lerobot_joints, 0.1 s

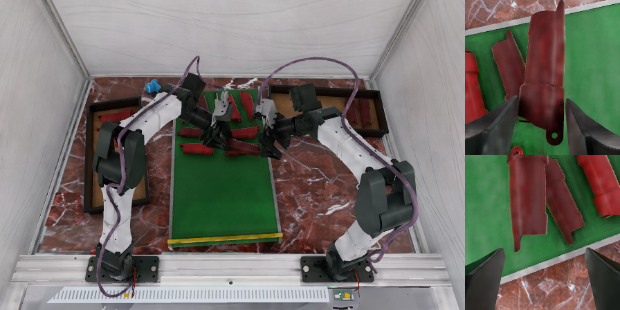R joints 18 93 73 -37 -38 -44, 340 -103 147, 22 71 -67, 96 -29 1, 73. L joints -24 122 101 -54 62 69, 356 5 130, -24 -86 -45, -97 24 5, 40. Camera -182 6 952, 51 -1 -86, 0 -100 1
{"right_j1.pos": 18.2, "right_j2.pos": 93.0, "right_j3.pos": 72.5, "right_j4.pos": -36.9, "right_j5.pos": -37.7, "right_j6.pos": -43.7, "right_grip.pos": 83, "left_j1.pos": -24.0, "left_j2.pos": 122.0, "left_j3.pos": 100.7, "left_j4.pos": -53.7, "left_j5.pos": 62.2, "left_j6.pos": 69.2, "left_grip.pos": 46}

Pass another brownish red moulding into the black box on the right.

{"right_j1.pos": 21.4, "right_j2.pos": 95.8, "right_j3.pos": 70.7, "right_j4.pos": -31.3, "right_j5.pos": -38.3, "right_j6.pos": -41.5, "right_grip.pos": 83, "left_j1.pos": -24.8, "left_j2.pos": 122.3, "left_j3.pos": 101.9, "left_j4.pos": -52.5, "left_j5.pos": 60.6, "left_j6.pos": 68.4, "left_grip.pos": 18}
